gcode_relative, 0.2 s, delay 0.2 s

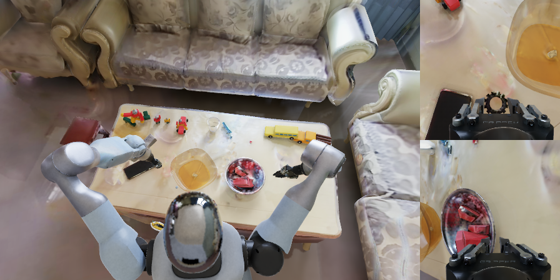R 418 -405 121, 17 58 -79, -22 -76 -61, 17. L 508 222 115, 18 -19 -97, -71 -70 1, 41. Camera -102 -27 1331, 53 -3 -85, -3 -100 1

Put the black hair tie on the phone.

T1 G91 G1 X0.0 Y0.0 Z0.0 A0.0 B0.0 C0.0 S18.4
T2 G91 G1 X6.5 Y24.8 Z-3.7 A-0.2 B0.0 C-0.2 S31.1
